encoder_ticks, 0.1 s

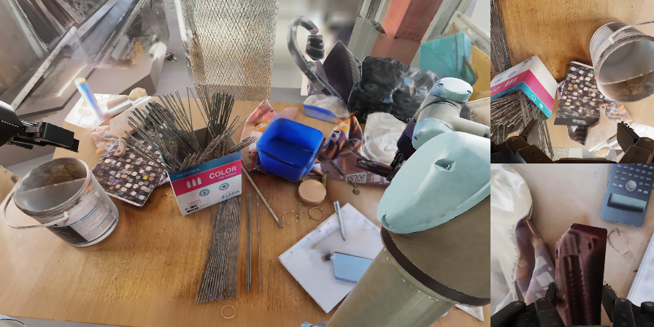R joints 61 -70 96 -117 -90 -93, 587 -473 131, -1 0 -100, -90 43 1, 53. L joints 72 -127 113 -104 -83 -16, 372 357 423, 48 -2 -88, 0 100 -2, 87. Camera 54 -40 789, 63 5 -77, 7 -100 0
2745,1253,3141,721,1024,992,53,2862,602,3330,865,1104,1866,87

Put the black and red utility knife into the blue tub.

2820,1250,3097,766,1023,1176,13,2862,602,3330,865,1104,1866,87
